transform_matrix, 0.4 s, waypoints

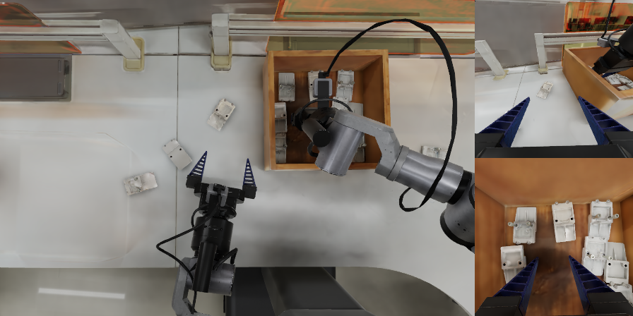R 476 -14 38, 44 2 -90, 2 -100 -1, 64. L 342 215 120, 95 -16 -27, -17 -99 0, 103. Camera 303 204 952, 5 -2 -100, 0 -100 2
right matrix: 0.897 0.019 0.442 0.476 0.013 -1.000 0.016 -0.014 0.443 -0.009 -0.897 0.038; gripper: 0.064
left matrix: 0.268 -0.170 0.948 0.342 -0.044 -0.985 -0.164 0.215 0.962 0.003 -0.272 0.120; gripper: 0.103

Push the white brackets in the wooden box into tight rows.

right matrix: 0.868 0.016 0.497 0.485 0.003 -1.000 0.028 -0.002 0.497 -0.023 -0.867 0.048; gripper: 0.018
